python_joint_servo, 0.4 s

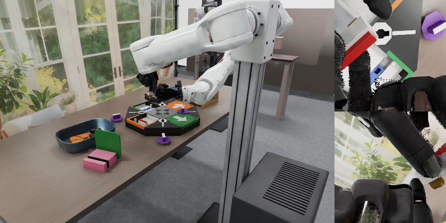R joints -41 -59 -16 -94 -155 8 43, 462 24 164, 97 -22 -12, -24 -96 -14, 61, tips -30 -116 199, -12 -184 200, 0 -131 118, 8 -123 102, 20 -127 101. L joints 21 -73 -7 -80 42 12 -68, 474 17 152, -47 22 -86, 87 -7 -49, 14, tips -24 147 188, -8 157 178, -19 132 96, -3 134 89, 8 132 78. Camera -325 938 550, 56 -73 -38, -79 -61 0
right.servo_j([-0.719, -1.038, -0.272, -1.638, -2.714, 0.137, 0.742])
right.gripper.move(0.061)
right.move_thumb(-0.030, -0.116, 0.199)
right.move_index(-0.012, -0.184, 0.200)
right.move_middle(0.000, -0.131, 0.118)
right.move_ring(0.008, -0.123, 0.102)
right.move_little(0.020, -0.127, 0.101)
left.servo_j([0.361, -1.280, -0.126, -1.392, 0.732, 0.211, -1.195])
left.gripper.move(0.014)
left.move_thumb(-0.024, 0.147, 0.188)
left.move_index(-0.008, 0.157, 0.178)
left.move_middle(-0.019, 0.132, 0.096)
left.move_ring(-0.003, 0.134, 0.089)
left.move_little(0.008, 0.132, 0.078)

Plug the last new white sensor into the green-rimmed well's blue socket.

right.servo_j([-0.786, -1.077, -0.308, -1.620, -2.773, 0.129, 0.819])
right.gripper.move(0.063)
left.servo_j([0.408, -1.233, -0.111, -1.435, 0.814, 0.274, -1.069])
left.gripper.move(0.000)
left.move_index(-0.009, 0.157, 0.178)
